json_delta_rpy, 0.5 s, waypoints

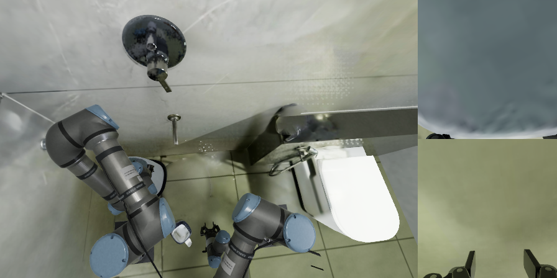R -27 -47 46, 54 0 -84, 0 100 0, 56. L 308 324 268, -1 -1 -100, 96 -28 0, 87. Camera 121 26 1457, 34 -9 -94, -9 -99 6

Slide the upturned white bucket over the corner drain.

{"right": {"position": {"x": 0.3, "y": -0.1, "z": 0.5}, "rotation": {"roll": -0.1, "pitch": -0.2, "yaw": 0.0}}, "left": {"position": {"x": 4.9, "y": 11.7, "z": 1.1}, "rotation": {"roll": 1.0, "pitch": -0.4, "yaw": 0.5}, "grip": 1.00}}
